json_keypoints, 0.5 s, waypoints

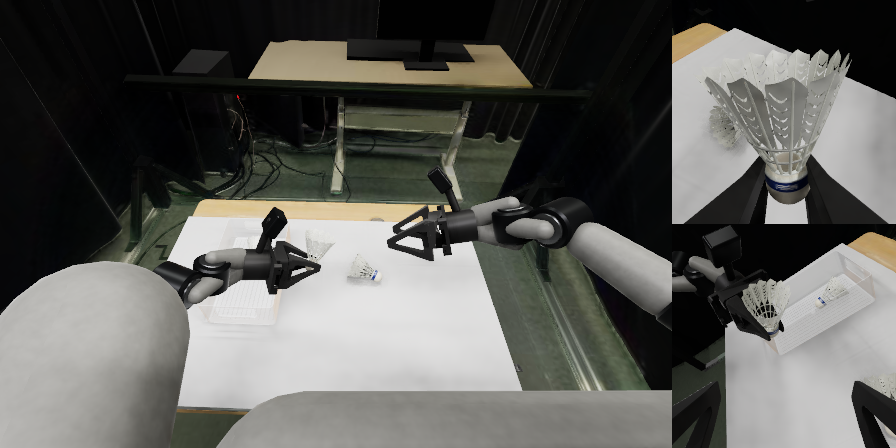R 474 -54 245, 11 94 -34, 84 -27 -48, 83. L 462 101 174, 24 -92 -31, -91 -32 26, 21. Base. Camera 65 59 693, 70 0 -71, 0 -100 0
{"right": {"points": [460.3, -166.0, 285.7, 430.9, -39.9, 269.7, 516.8, -67.7, 221.0]}, "left": {"points": [433.7, 211.6, 211.8, 443.5, 94.6, 179.5, 481.1, 108.0, 168.8]}, "base": [0.0, 0.0, 0.000]}

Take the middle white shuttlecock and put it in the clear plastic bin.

{"right": {"points": [459.3, -168.2, 285.5, 429.1, -41.9, 270.1, 516.1, -70.0, 220.5]}, "left": {"points": [458.3, 259.9, 259.1, 457.7, 176.6, 170.4, 496.0, 187.0, 169.3]}}
